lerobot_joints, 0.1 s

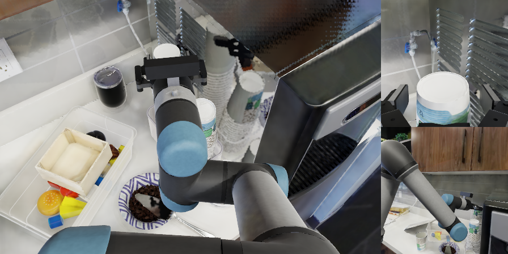R joints -220 -70 120 -214 -78 -3, 623 -276 344, 86 -44 -26, -45 -89 0, 74. Camera 145 -5 895, 46 -32 -83, -57 -82 0
{"j1.pos": -219.8, "j2.pos": -70.4, "j3.pos": 120.1, "j4.pos": -214.1, "j5.pos": -77.6, "j6.pos": -3.4, "grip.pos": 87}

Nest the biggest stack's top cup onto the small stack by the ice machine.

{"j1.pos": -219.3, "j2.pos": -68.6, "j3.pos": 118.0, "j4.pos": -213.9, "j5.pos": -78.0, "j6.pos": -3.2, "grip.pos": 88}
